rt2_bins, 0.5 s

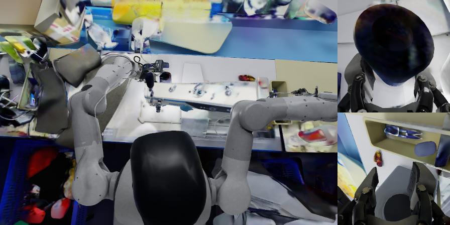R 438 -590 174, 47 0 -88, -88 1 -47, 48. L 523 24 96, -6 -88 -47, -100 6 0, 63. Camera 30 -8 1149, 30 1 -96, 6 -100 1

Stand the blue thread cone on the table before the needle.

0 128 128 128 128 128 128 157 126 172 157 128 127 136 211
